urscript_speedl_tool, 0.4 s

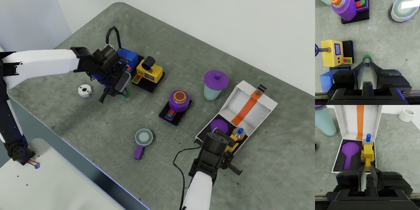R 231 762 254, 53 72 46, 72 -9 -69, 12. L -136 753 497, 37 92 10, -50 29 -82, 16. Camera 821, 0 87 50, 100 0 0

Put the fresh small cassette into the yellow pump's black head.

speedl(in_tool([0.000, 0.000, -0.001, 0.00, 0.00, 0.00]), a=5) # right
rq_move(255) # right
speedl(in_tool([0.051, -0.071, -0.017, 1.18, 0.74, -1.20]), a=5) # left
rq_move(249) # left
